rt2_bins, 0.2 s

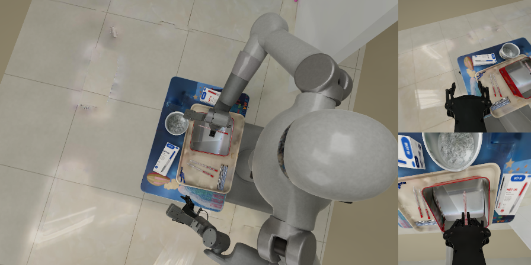R 238 -95 84, 0 3 -100, -2 -100 -3, 7. L 291 269 212, 62 -16 -77, -25 -97 0, 70. Camera 265 95 1348, 3 -12 -99, -96 -27 1

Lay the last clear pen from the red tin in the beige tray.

0 126 149 129 139 127 125 255 128 128 128 128 128 128 0
